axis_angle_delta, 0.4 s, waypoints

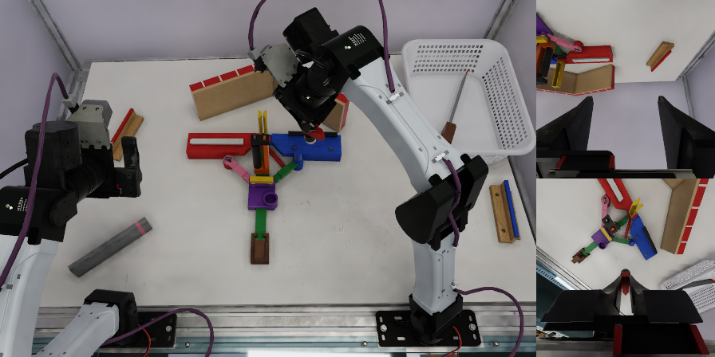R 337 -65 242, 29 32 -90, 81 -58 6, 14. L 227 284 252, 76 -7 -64, 9 100 0, 83. Camera -177 -14 929, 50 3 -87, 0 -100 -3

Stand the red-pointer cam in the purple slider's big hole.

right position: -5.3 8.0 -12.2; rotation: 0.13 0.04 0.99 33.7; gripper: 0.0
left position: 0.0 0.0 0.0; rotation: -0.56 -0.82 0.10 0.1; gripper: 8.4
